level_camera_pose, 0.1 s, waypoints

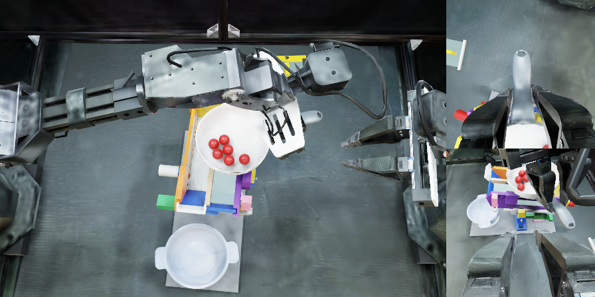R 173 562 198, -87 48 10, 11 -1 99, 20. L 98 608 268, 46 88 13, 28 0 -96, 22. Camera 868, -1 94 35, 100 1 0
R543641300413548510511499599020 L525652317546588513528500404022

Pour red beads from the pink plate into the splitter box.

R543641300413549509510500599021 L524648317548587513527500404000
